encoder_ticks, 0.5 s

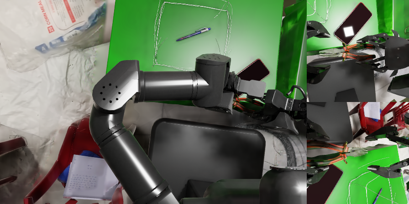R joints 11 -45 25 -138 -7 57 43, 276 -90 112, 13 64 -76, 95 -30 -9, 53. L joints -82 35 -102 -122 53 55 -31, 307 5 159, -17 -35 -92, -96 26 7, 60. Camera 228 262 1165, 6 0 -100, 0 -100 0
2172,1541,2338,473,1963,2699,2541,53,1115,2443,888,665,2646,2673,1698,60

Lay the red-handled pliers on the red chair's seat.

2172,1541,2338,473,1963,2699,2541,13,1148,2417,878,690,2636,2666,1722,60
